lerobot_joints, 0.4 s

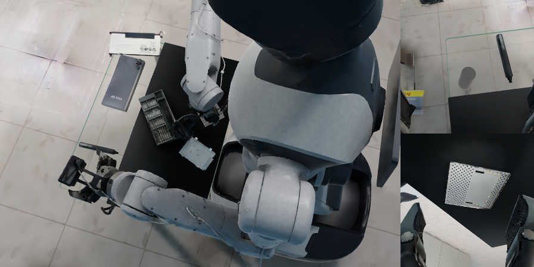R joints -8 -68 -23 -116 -13 44 74, 201 -57 60, -5 -8 -100, 83 -56 1, 92. L joints 88 -84 -93 -126 78 -6 -63, 465 250 215, 82 -10 -56, -13 -99 -1, 121. Camera 121 321 1128, 7 -27 -96, -97 -26 0
{"right_j1.pos": -7.9, "right_j2.pos": -67.7, "right_j3.pos": -22.6, "right_j4.pos": -116.1, "right_j5.pos": -12.9, "right_j6.pos": 44.4, "right_j7.pos": 73.8, "right_grip.pos": 76, "left_j1.pos": 88.1, "left_j2.pos": -83.6, "left_j3.pos": -93.3, "left_j4.pos": -125.8, "left_j5.pos": 78.5, "left_j6.pos": -5.8, "left_j7.pos": -62.8, "left_grip.pos": 100}

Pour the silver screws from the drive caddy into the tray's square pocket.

{"right_j1.pos": -2.4, "right_j2.pos": -76.3, "right_j3.pos": -27.9, "right_j4.pos": -113.2, "right_j5.pos": -11.4, "right_j6.pos": 32.6, "right_j7.pos": 72.3, "right_grip.pos": 77, "left_j1.pos": 88.1, "left_j2.pos": -83.6, "left_j3.pos": -93.3, "left_j4.pos": -125.8, "left_j5.pos": 78.5, "left_j6.pos": -5.8, "left_j7.pos": -62.8, "left_grip.pos": 100}
